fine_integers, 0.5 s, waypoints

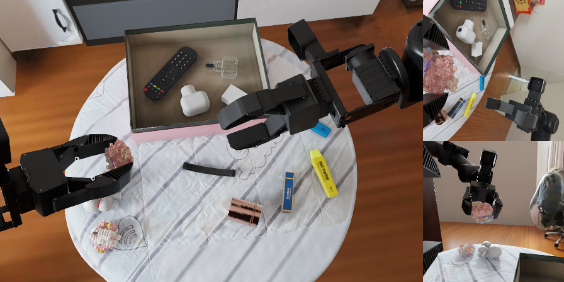R 393 -30 201, -14 97 -20, 0 -21 -98, 79. L 402 131 158, 31 -88 -35, -88 -41 25, 57. Camera 157 28 754, 38 -7 -92, -17 -99 0
39342,-2967,20077,-17756,-1067,1244,7909,40169,13100,15762,18490,-9704,10594,5668

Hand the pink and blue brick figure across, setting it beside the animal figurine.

41395,-12522,18507,-21222,-4611,-3035,7888,45716,16827,11033,23997,-11151,6593,1560
